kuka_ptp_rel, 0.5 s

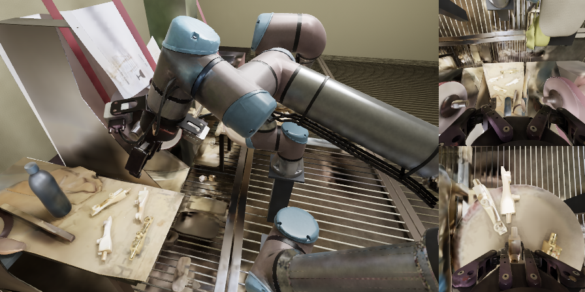R joints 3 -90 135 -135 -90 -87, 150 -598 45, 0 0 -100, -1 100 0, 28. L joints 71 -126 111 -102 -81 -14, 376 290 416, 47 1 -88, 2 100 2, 88. Camera 112 627 768, 20 -76 -62, -97 -24 -1

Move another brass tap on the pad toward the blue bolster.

R: PTP_REL {A1 0.02, A2 0.12, A3 -0.01, A4 -0.16, A5 0.01, A6 -0.05}
R: GRIP(43.2)
